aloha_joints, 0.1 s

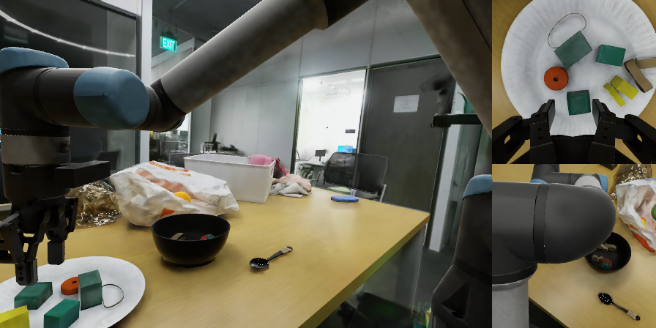R joints -154 -55 89 -124 -90 -196, 541 413 62, 0 0 -100, -67 74 0, 46. Camera 95 492 276, 62 -77 -12, -77 -63 7
[-2.688, -0.960, 1.553, -2.160, -1.572, -3.424, 0.54]

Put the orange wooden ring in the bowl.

[-2.699, -0.989, 1.560, -2.136, -1.572, -3.412, 0.54]
